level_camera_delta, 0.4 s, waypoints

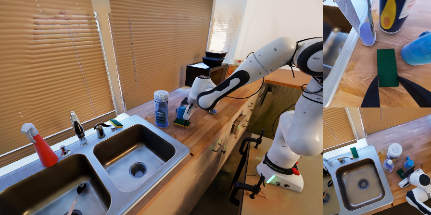R 165 561 770, -20 98 8, 48 2 88, 47. Camera 855, 0 49 87, 100 1 0

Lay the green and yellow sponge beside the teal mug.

R507512495501498501495
